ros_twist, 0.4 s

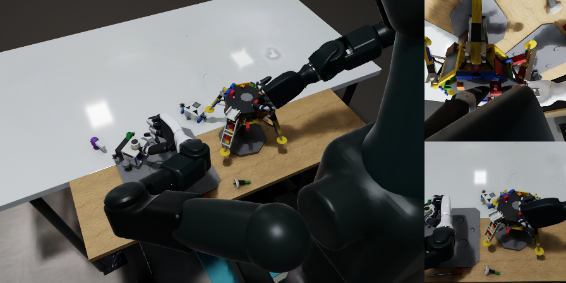R 428 -39 210, 48 44 -76, -62 78 5, 15, tips -31 64 213, -23 97 206, -28 67 143, -46 80 131, -69 89 130. L 531 274 100, 57 66 -49, 77 -64 4, 41, tips 5 61 219, 0 122 214, 16 73 153, 34 84 140, 58 94 142. Camera -140 383 901, 56 -28 -78, -45 -89 0

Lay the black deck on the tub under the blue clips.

right_twist: {linear: {x: 0.007, y: -0.012, z: 0.004}, angular: {x: -0.06, y: -0.04, z: 0.02}}
right_gripper: {position: 0.000}
right_thumb: {thumb_x: 0.000, thumb_y: 0.000, thumb_z: 0.000}
right_index: {index_x: 0.000, index_y: 0.000, index_z: 0.000}
right_middle: {middle_x: 0.000, middle_y: 0.000, middle_z: 0.000}
right_ring: {ring_x: 0.000, ring_y: 0.000, ring_z: 0.000}
right_little: {little_x: 0.000, little_y: 0.000, little_z: 0.000}
left_twist: {linear: {x: 0.000, y: 0.000, z: 0.000}, angular: {x: 0.00, y: 0.00, z: 0.00}}
left_gripper: {position: 0.041}
left_thumb: {thumb_x: 0.000, thumb_y: 0.000, thumb_z: 0.000}
left_index: {index_x: 0.000, index_y: 0.000, index_z: 0.000}
left_middle: {middle_x: 0.000, middle_y: 0.000, middle_z: 0.000}
left_ring: {ring_x: 0.000, ring_y: 0.000, ring_z: 0.000}
left_little: {little_x: 0.000, little_y: 0.000, little_z: 0.000}
